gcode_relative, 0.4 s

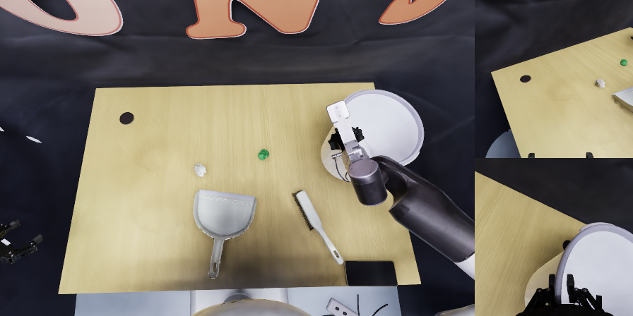R 522 -305 277, 78 -14 -62, 18 -88 43, 16. L 261 531 285, 71 -42 -57, -50 -86 1, 69. Camera 187 4 982, 35 -1 -94, -3 -100 0

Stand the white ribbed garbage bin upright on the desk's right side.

T1 G91 G1 X-4.0 Y-9.6 Z-3.8 A0.2 B0.4 C-1.7 S0.0
